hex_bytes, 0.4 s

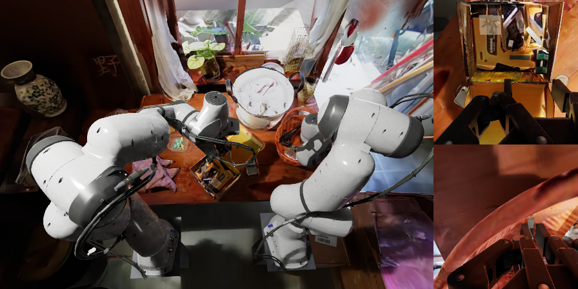R 466 1084 551, 24 97 0, -95 24 22, 14. L -3 907 494, 0 100 -1, -71 0 71, 54. Camera 1105, 0 87 50, 100 0 0

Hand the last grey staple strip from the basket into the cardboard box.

80080D7BA7B2809806D4480080080080080080064D
